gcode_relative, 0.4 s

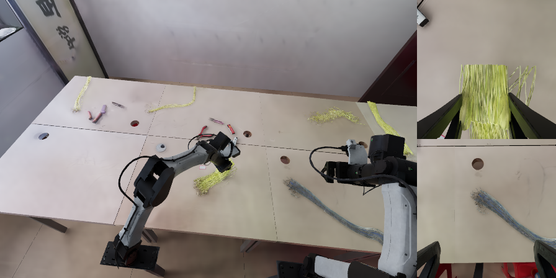R 275 -384 315, 47 0 -88, 0 -100 0, 98. L 417 -12 81, 29 -43 -86, -81 -58 1, 46. Camera -95 53 900, 63 3 -78, 9 -100 3

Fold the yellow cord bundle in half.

T2 G91 G1 X15.4 Y-21.7 Z-32.5 A3.1 B2.5 C-0.1 S1.3
